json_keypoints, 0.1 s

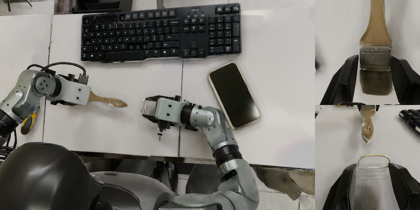R 189 21 27, 14 95 -27, 99 -15 -4, 37. L 217 211 39, -5 -16 -99, -98 19 2, 37. Camera 146 -200 848, 6 23 -97, 5 -97 -23
{"right": {"points": [173.1, -94.0, 59.3, 161.4, 24.9, 28.5, 217.4, 16.2, 26.0]}, "left": {"points": [223.0, 230.7, 156.9, 188.9, 216.6, 39.2, 244.7, 205.6, 38.1]}}

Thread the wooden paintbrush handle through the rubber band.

{"right": {"points": [174.5, -85.7, 57.7, 163.7, 34.0, 32.1, 216.1, 26.5, 29.7]}, "left": {"points": [222.7, 228.6, 157.7, 195.0, 212.4, 40.0, 238.7, 204.3, 39.2]}}
